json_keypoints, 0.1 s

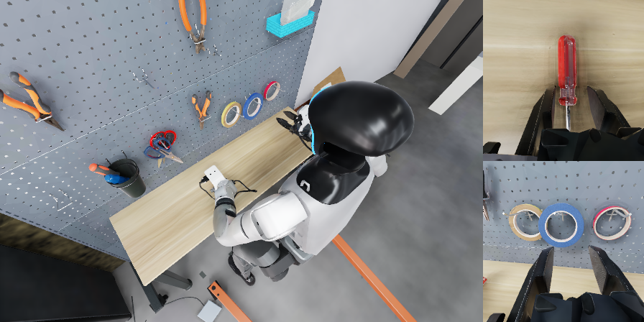R 315 -217 219, 98 17 -2, 17 -98 0, 42. L 315 105 20, 57 -9 -81, 1 -99 11, 36. Camera -74 287 835, 44 -34 -83, -61 -79 0
{"right": {"points": [196.7, -237.4, 221.6, 309.5, -186.2, 219.1, 320.2, -247.0, 218.9]}, "left": {"points": [246.6, 116.2, 117.6, 315.5, 77.7, 23.0, 315.1, 133.1, 16.7]}}

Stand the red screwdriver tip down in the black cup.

{"right": {"points": [196.8, -237.4, 221.6, 309.6, -186.0, 219.1, 320.3, -247.2, 218.9]}, "left": {"points": [271.0, 110.3, 120.1, 331.5, 76.2, 18.3, 331.3, 132.1, 14.9]}}
